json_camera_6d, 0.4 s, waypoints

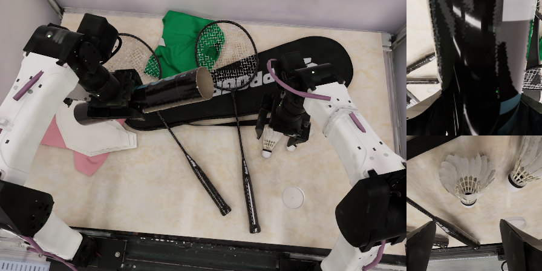R 197 4 715, 0 30 95, 96 26 -8, 77. L -159 -76 641, 14 26 95, 2 -96 26, 62. Camera 776, -1 -26 -97
{"right": {"position": [0.197, 0.004, 0.715], "rotation": [0.267, -0.919, 0.289, 0.964, 0.255, -0.076], "gripper": 0.077}, "left": {"position": [-0.159, -0.076, 0.641], "rotation": [-0.990, 0.013, 0.139, 0.024, -0.964, 0.264], "gripper": 0.062}}

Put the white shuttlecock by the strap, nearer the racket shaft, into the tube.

{"right": {"position": [0.197, 0.010, 0.746], "rotation": [0.268, -0.919, 0.291, 0.964, 0.257, -0.074], "gripper": 0.062}, "left": {"position": [-0.158, -0.076, 0.641], "rotation": [-0.990, 0.014, 0.142, 0.023, -0.966, 0.256], "gripper": 0.020}}
